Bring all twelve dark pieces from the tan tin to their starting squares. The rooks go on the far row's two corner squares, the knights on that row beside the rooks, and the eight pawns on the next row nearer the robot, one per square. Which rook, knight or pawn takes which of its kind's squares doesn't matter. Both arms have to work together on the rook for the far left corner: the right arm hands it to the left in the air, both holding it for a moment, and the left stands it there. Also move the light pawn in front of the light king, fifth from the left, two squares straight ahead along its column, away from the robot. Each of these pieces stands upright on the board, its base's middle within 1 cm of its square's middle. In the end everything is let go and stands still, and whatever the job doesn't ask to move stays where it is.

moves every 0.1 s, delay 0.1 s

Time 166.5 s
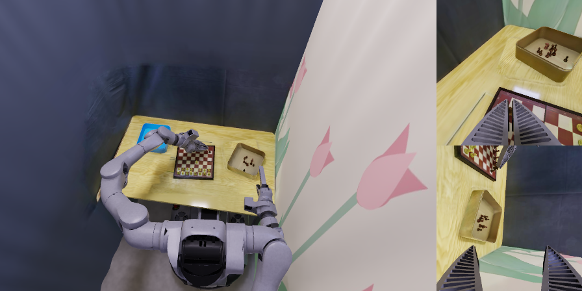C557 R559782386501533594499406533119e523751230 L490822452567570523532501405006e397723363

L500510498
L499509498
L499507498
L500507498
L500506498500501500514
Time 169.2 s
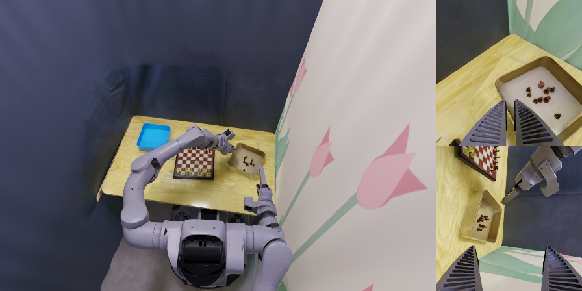C557 R559782386501533594499406533119e523751230 L535812446548580536559501419014e424728373

L545505486497497501500
L526508493
L514511495e512496501
L505508498e504495501
L501498503
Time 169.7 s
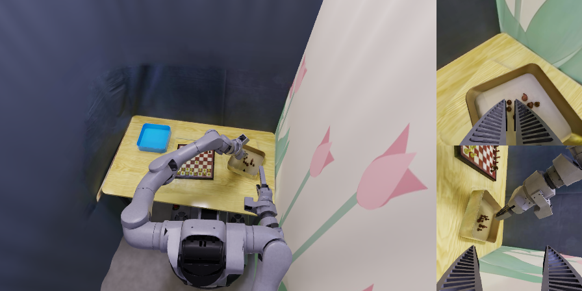C557 R559782386501533594499406533119e523751230 L549817441545582535562500421014e441729374

L500497502
hold
hold
hold
hold
hold
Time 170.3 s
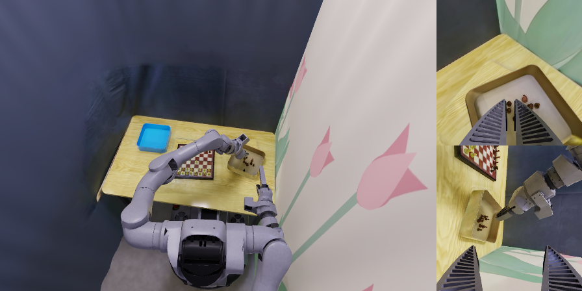C557 R559782386501533594499406533119e523751230 L550817441545582536562500422014e442728374

hold
L506511508
L513522514
L513516511
L509513504
L504518501
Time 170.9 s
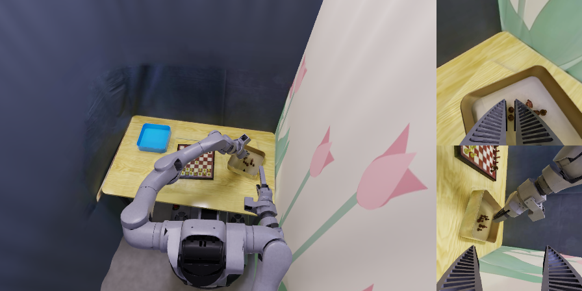C557 R559782386501533594499406533119e523751230 L553823445545582536563500422014e448727373

L502518499
L502514498
L502509499
L502508498
L502505498500501500492
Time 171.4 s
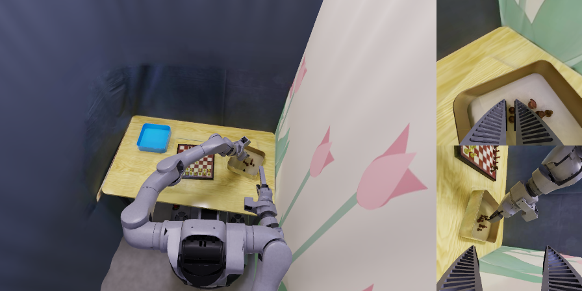C557 R559782386501533594499406533119e523751230 L553829446545582536563500422014e450728373

L501503498500501500492
hold
hold
hold
hold
L501493499501501501506
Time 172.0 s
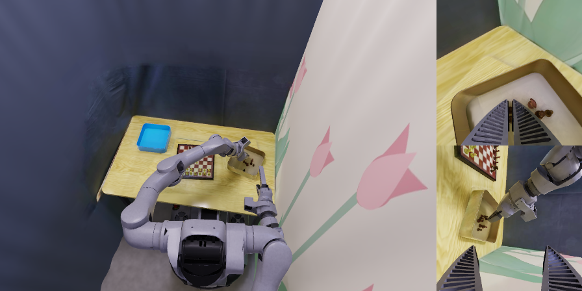C557 R559782386501533594499406533119e523751230 L553830445545582536562500422006e450728373

L501485499
L500475500
L500470501
L500480501
L500492500
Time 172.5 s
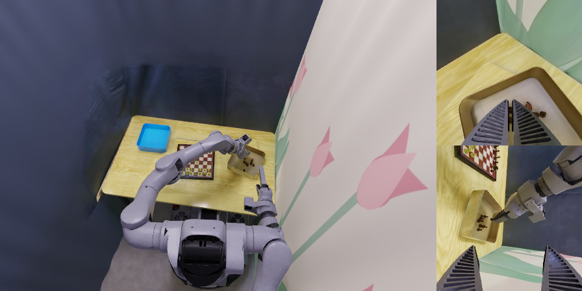C557 R559782386501533594499406533119e523751230 L554822445545582536562501421006e448726373

L500498499
L500498499
hold
hold
hold
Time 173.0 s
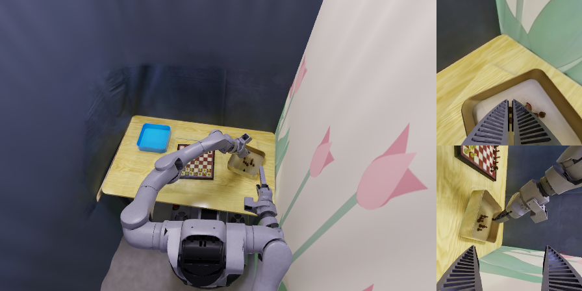C557 R559782386501533594499406533119e523751230 L554821445545582536562501421006e447726374

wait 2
L488492501500497500500
L477484502500494500500
L457486502499491500500
L444489502499490500500
L435497502500489501500
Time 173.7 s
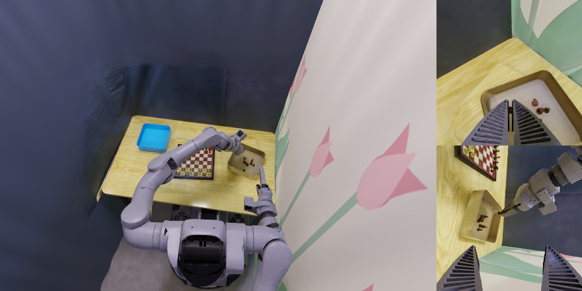C557 R559782386501533594499406533119e523751230 L543813447542581540569500428006e437729373

L434502501500488501500
L434506500499488501500e454512486
L435507500499488501500e455505485
L432504506500487501500
L434504505500487500500
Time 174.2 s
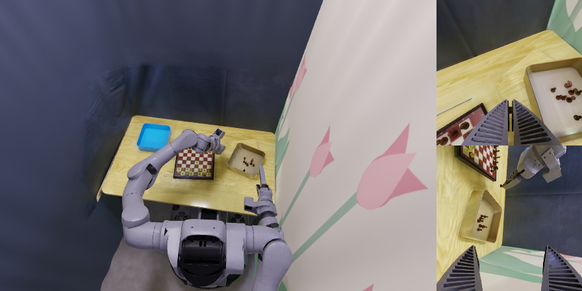C557 R559782386501533594499406533119e523751230 L512812449532582547582501443006e415736368

L435508503500488500500
L435511503499488500500
L444515502499489500500e470497482
L453518502500491501500e476497484
L471520501500495500500
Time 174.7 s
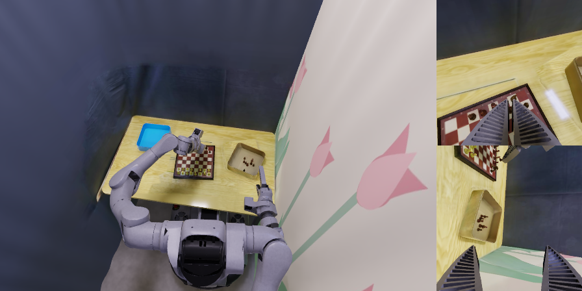C557 R559782386501533594499406533119e523751230 L482815452522582553592501460006e399738359

L485522500
L494519500
L497517500
L498513500
L499511500
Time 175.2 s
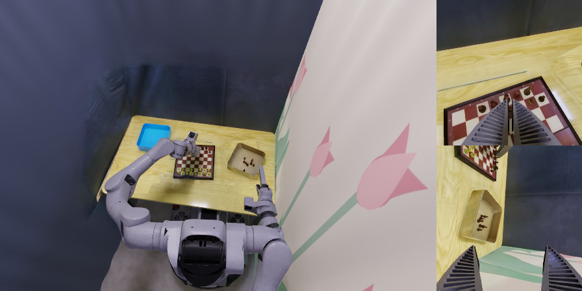C557 R559782386501533594499406533119e523751230 L477822452521582553593500463006e395739356

L499508500
L499507500
L500506500
L500506500
L500505500500500500514
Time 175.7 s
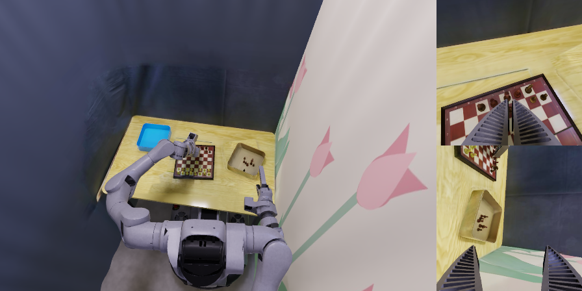C557 R559782386501533594499406533119e523751230 L476825452521582553593500463006e395740356

L500504500500500500508
L500503500
L500503500
L499503500
L500502500
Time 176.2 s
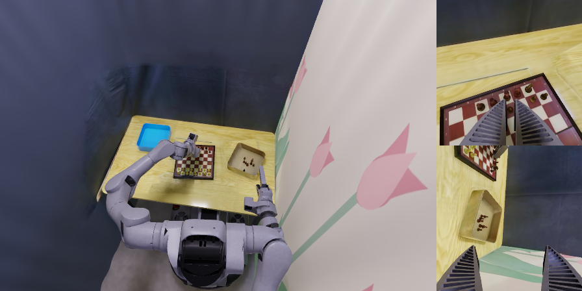C557 R559782386501533594499406533119e523751230 L476826452521582553593500463014e395740356

hold
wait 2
L500491500
L500482500
L511476499500501500500
L520475497499502501500
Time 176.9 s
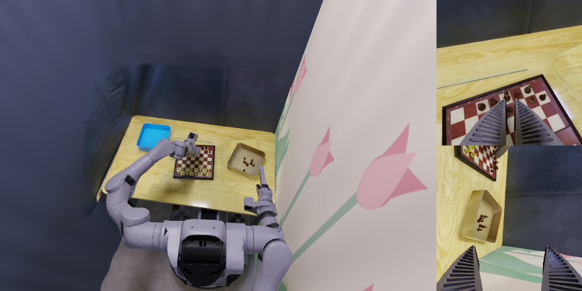C557 R559782386501533594499406533119e523751230 L476823452521582553593500463014e396739357

L540475494499504501500
L552477492499505501500
L562484489498505500500
L563488490498505500500e535479527
L564491491499505500500e537469528
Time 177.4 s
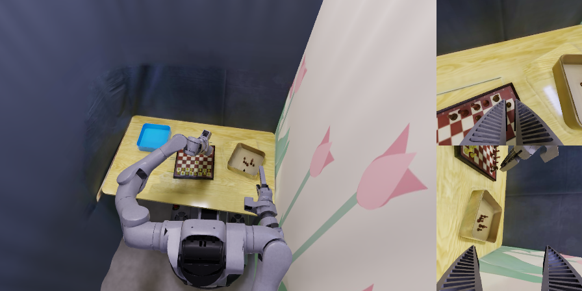C557 R559782386501533594499406533119e523751230 L498816446522585549590501457014e408737365

L560485499501504500500
L563487498500504500500
L564493492498505500500e551479516
L563493492498505500500
L562494492499504500500
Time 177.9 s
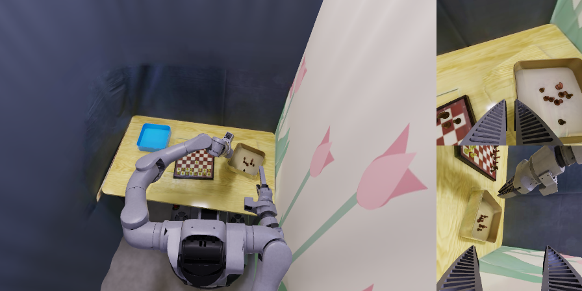C557 R559782386501533594499406533119e523751230 L527814442524586545587501451014e430726374

L552499491499503500500
L541501492e537485500
L524505496e522487500
L514505500
L505504500
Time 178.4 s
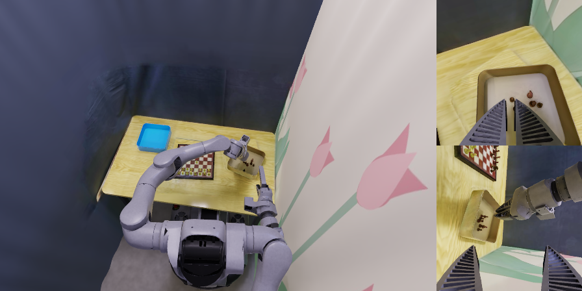C557 R559782386501533594499406533119e523751230 L546817438525587543585501448014e448721375

hold
hold
hold
L505511508
L510523516
L508517512
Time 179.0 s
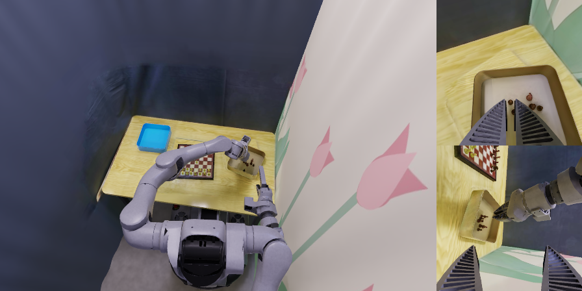C557 R559782386501533594499406533119e523751230 L548821440526587543585501448014e451721374

L505513505
L503517503
L501518501
L501513499
L500509499
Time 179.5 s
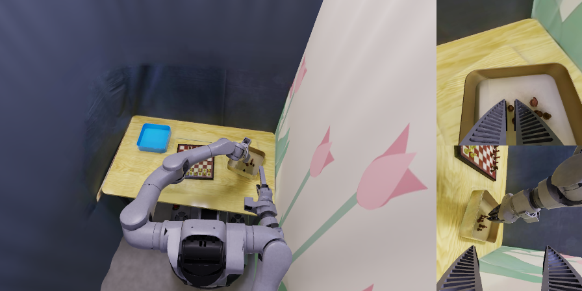C557 R559782386501533594499406533119e523751230 L550829442526587543585501448014e458722372

L500506499
L500503500500501500492
L500501500500501500492
hold
hold
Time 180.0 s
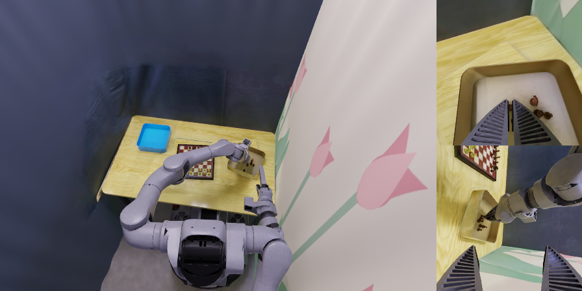C557 R559782386501533594499406533119e523751230 L550831442526587543585500447006e458723372

hold
L500500500500500500505
L500492500
L500484500
L501475500
L500471500
L500480500
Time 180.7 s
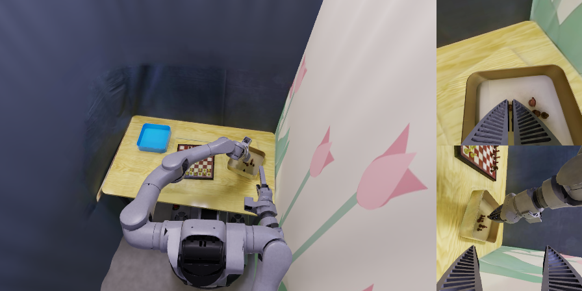C557 R559782386501533594499406533119e523751230 L550825442526587543585501447006e457721373

L500492500
hold
L501499499
L501499499
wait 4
L492488501500499500500
L483477502500498500500
L460480506500496500500
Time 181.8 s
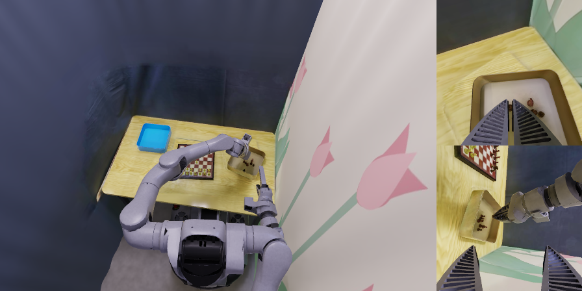C557 R559782386501533594499406533119e523751230 L548818442526587543585500448006e452719374

L443488508500495500500
L432496509500495501500
L431500508500495501500e443497497
L430503507500495500500e445493494
L430500510501494500500
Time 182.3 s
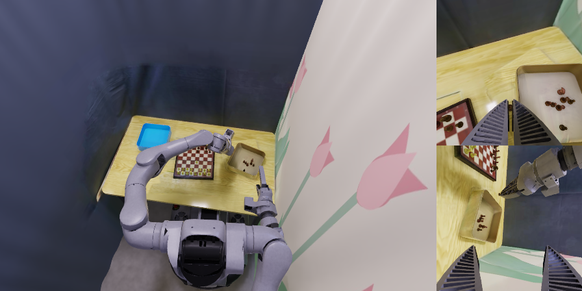C557 R559782386501533594499406533119e523751230 L521813445523587544589500454006e428719375

L431502510500494500500
L433505508500495500500
L440511506500495500500
L446515506500496500500
L464520504e482500491
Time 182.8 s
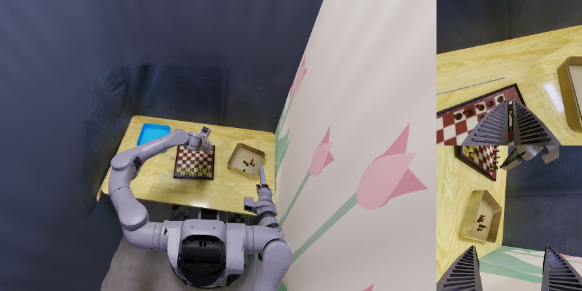C557 R559782386501533594499406533119e523751230 L490815450519586547592500461006e406717370

L478522503e492501495
L491517503
L496514503
L497514501
L498511501
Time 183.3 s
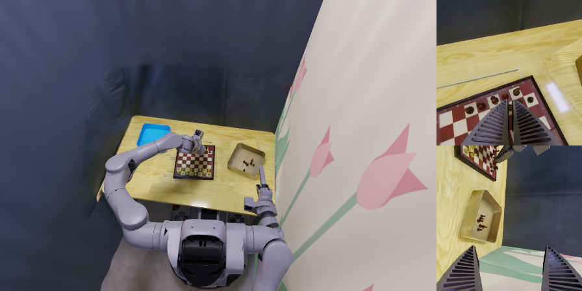C557 R559782386501533594499406533119e523751230 L483823451519587546593500462006e402719367

L500509500
L500508500
L500506501
L500505501e503497503
L500504501500499500514e503496503
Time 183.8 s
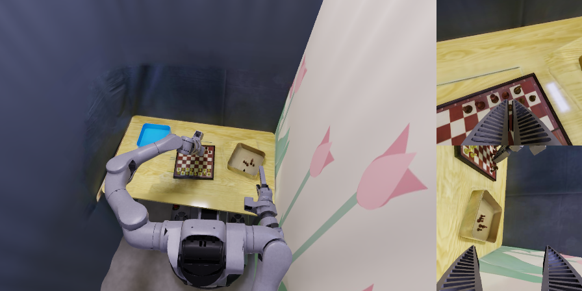C557 R559782386501533594499406533119e523751230 L482826451518587546593500462006e402720367

L501499503500499500508
L501500502
hold
L499502500
L499502500
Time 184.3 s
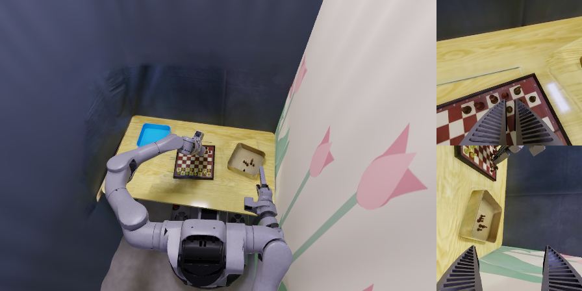C557 R559782386501533594499406533119e523751230 L483826451518587546593500463014e403719368

hold
hold
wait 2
L500491500
L500482500
L509475496500501501500
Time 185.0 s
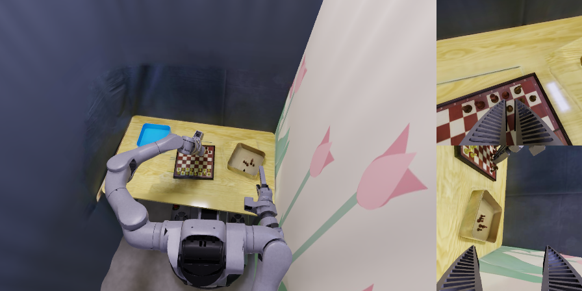C557 R559782386501533594499406533119e523751230 L483825451518587546593500463014e404718369

L517474492498502501500
L536475485496504501500
L546475481496505502500
L555481477496506503500
L557488476495505503500e546479516
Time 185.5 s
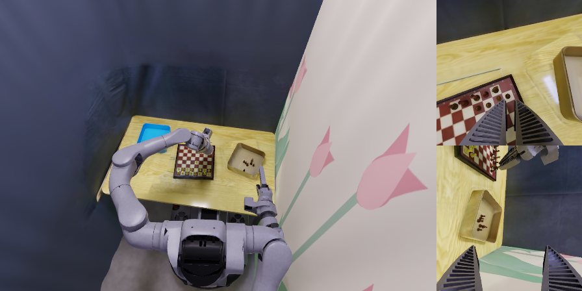C557 R559782386501533594499406533119e523751230 L496814443517590540591500459014e412712372

L558494474495505503500e552478514
L559489481497505502500
L559493478496505502500
L558498474495505503500
L557500473495505503500e565485496
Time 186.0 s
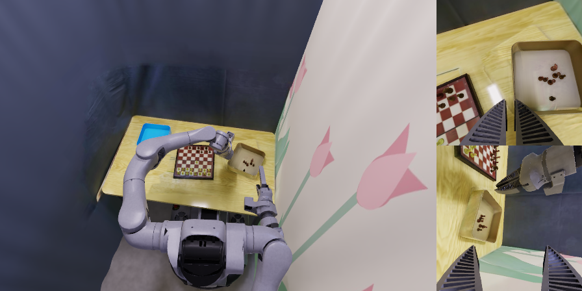C557 R559782386501533594499406533119e523751230 L523812430515594529588500452014e437705376

L557500474495505503500e568485490
L548499481497504501500
L538502483498503501500
L521509488e528495490
L512513491e518495493
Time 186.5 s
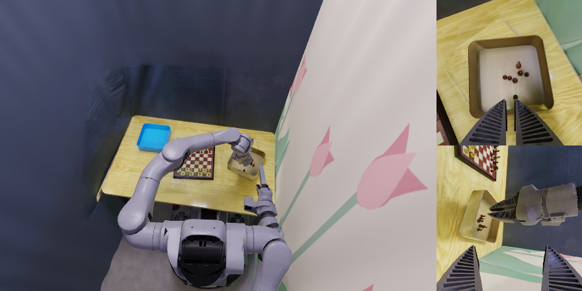C557 R559782386501533594499406533119e523751230 L544814419513597522585501448014e462702372

L506504501
L504500501
hold
hold
hold
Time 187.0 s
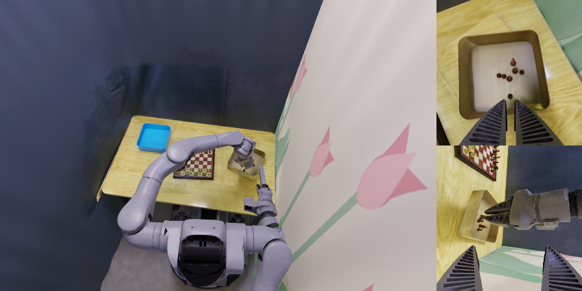C557 R559782386501533594499406533119e523751230 L546817418513597522585501447014e467701370

L503513505
L506527510
L504523506
L503519499
L501521499
L499519499
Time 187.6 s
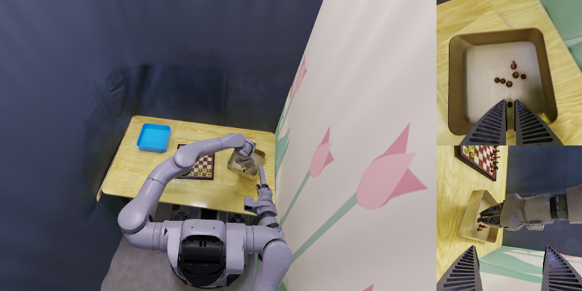C557 R559782386501533594499406533119e523751230 L548825421513597522585500448014e473705367

L499514498
L499510499
L499508499
L499505499500500500492
L499502499500500500492
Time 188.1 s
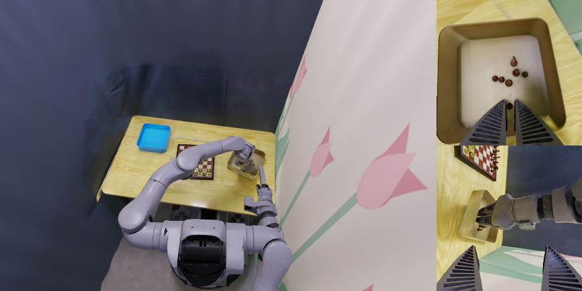C557 R559782386501533594499406533119e523751230 L548831421513597522585500448011e475709366

hold
hold
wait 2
L499493500500500500505
L499485500
L501475501
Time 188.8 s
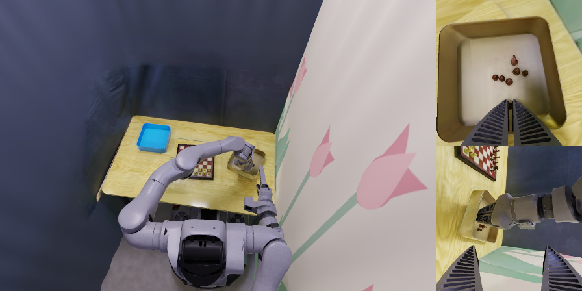C557 R559782386501533594499406533119e523751230 L548830420513597522585500447006e473708366

L501470502
L500480501
L500492501
L501498500e503496498
L501498499
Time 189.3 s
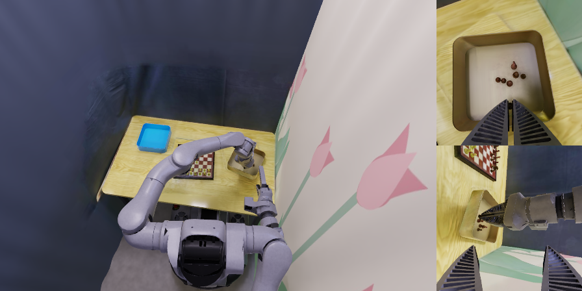C557 R559782386501533594499406533119e523751230 L547822420513597522585500448006e471704368

L502497501
L502498500
hold
hold
hold
hold
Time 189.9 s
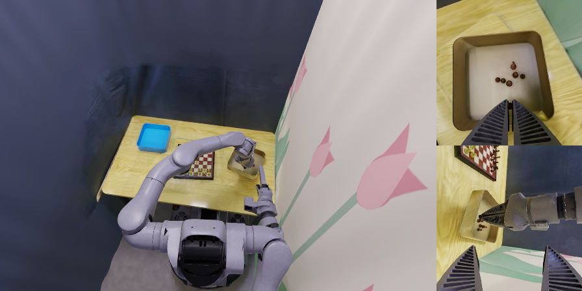C557 R559782386501533594499406533119e523751230 L548821420513597522585500447006e470702368

hold
L488492504500498500500
L476484509500495500500
L456481519501491501500
L444483523501489501500
L437489525501488500500e452479510
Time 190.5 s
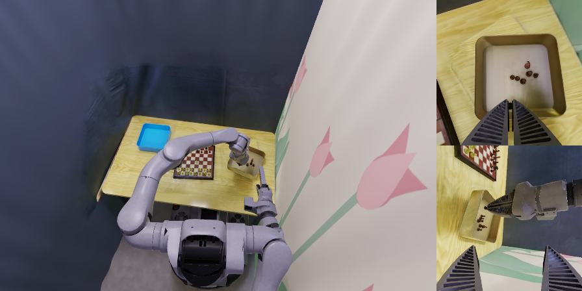C557 R559782386501533594499406533119e523751230 L537816424511597523589500454006e460699372

L436493526500488500500e456479506
L436491528501488500500
L436494525501488500500
L434499523500488500500
L435500524500487500500e467490497
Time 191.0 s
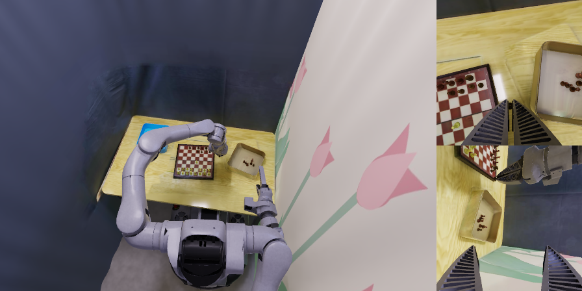C557 R559782386501533594499406533119e523751230 L506814437507597525596500473006e439693376

L436502523500487500500e471491496
L439499525501488500500
L443505522501489500500
L448511520500490500500
L463517514500494500500
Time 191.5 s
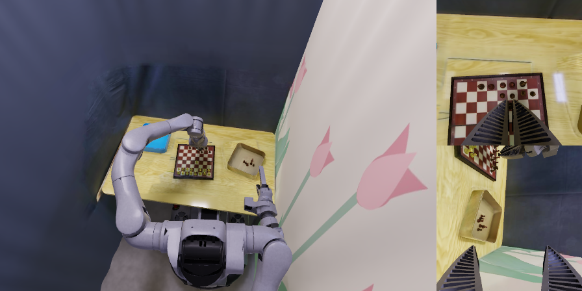C557 R559782386501533594499406533119e523751230 L478815448502597526600500493006e426691375

L477522507
L489520501
L494517500
L497513500e506502502
L498511500e507500501
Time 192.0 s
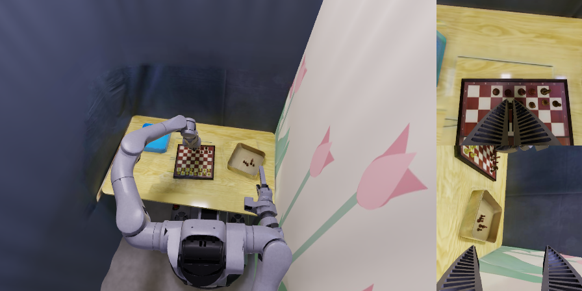C557 R559782386501533594499406533119e523751230 L470824451501597525600500497006e424695375

L501504502
L501503502
L500503501
L499504501
L499503500500500501514
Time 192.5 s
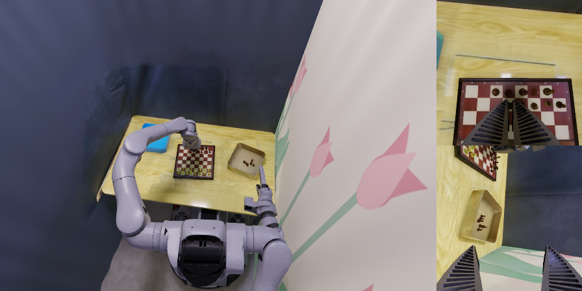C557 R559782386501533594499406533119e523751230 L470826451501597525600500497006e426696376

L498502500500500501508
L498502500
L498502500
L498502500
L498501501
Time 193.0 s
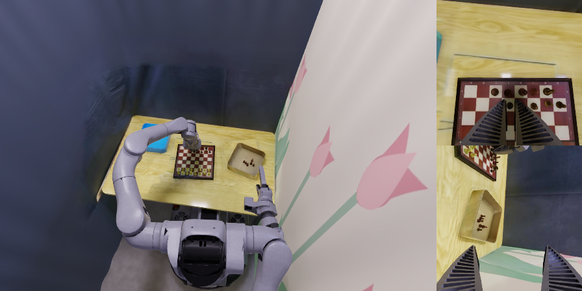C557 R559782386501533594499406533119e523751230 L470827451501597525600500497014e426696376

L498500501
hold
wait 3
L500491499
L500482499
L514477498502503499500
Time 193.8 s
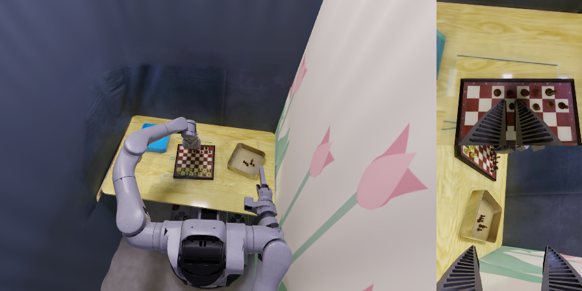C557 R559782386501533594499406533119e523751230 L469825451499597526600501497014e426695376

L527475497503505498500
L544476494505508497500
L555477493507509497500
L564484490508511498500
L566489489507511498500
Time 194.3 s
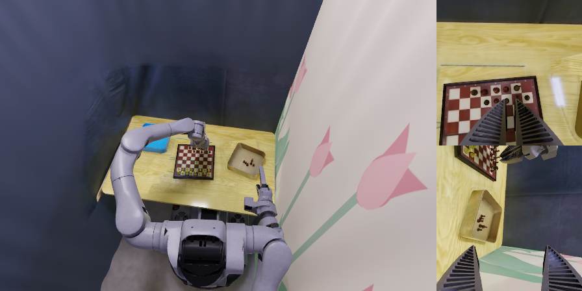C557 R559782386501533594499406533119e523751230 L487815448506594533599499485014e427690375

L568494488507511498500
L568496488507511498500
L568499486507512497500
L568499487507512497500
L569500485506511497500e537506499
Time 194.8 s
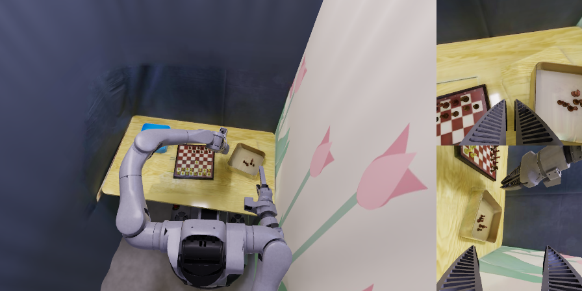C557 R559782386501533594499406533119e523751230 L518813443516589543594499467014e439691375

L570501486506511497500
L568501488507511498500
L566503486506511498500
L556504487504508498500
L545505490503505498500
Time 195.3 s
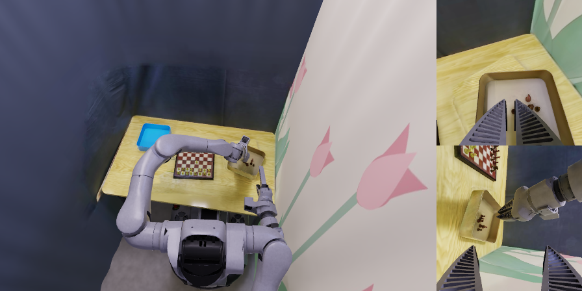C557 R559782386501533594499406533119e523751230 L549813437527583548587501450014e457695373

L529508493501503499500
L516512495
L506508498
L503503498
L502500499
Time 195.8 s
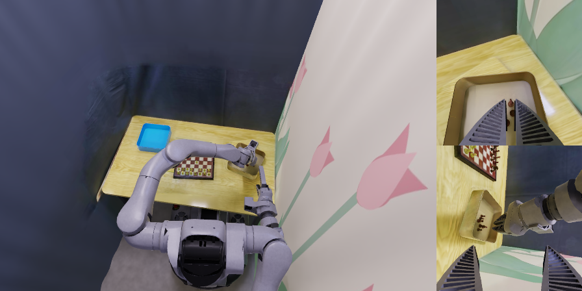C557 R559782386501533594499406533119e523751230 L558817435529582549585501447014e465699370

L502500499
L502500499
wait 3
L506511508
L511522517
L507519511
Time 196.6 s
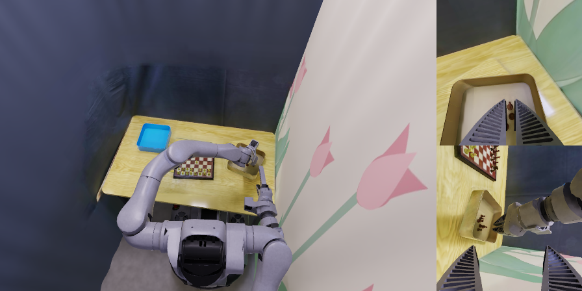C557 R559782386501533594499406533119e523751230 L560819437530582549585501447014e467701370

L504517501e504518498
L502520500e501520500
L498521499
L499515498
L500509499
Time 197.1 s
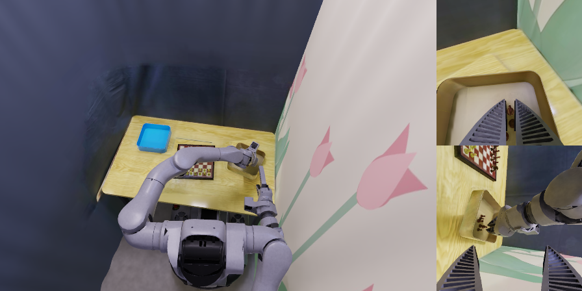C557 R559782386501533594499406533119e523751230 L562828439530582549585501447014e471710368

L500507500
L500503500500500499492
L500501500501500499492e496504502
hold
hold
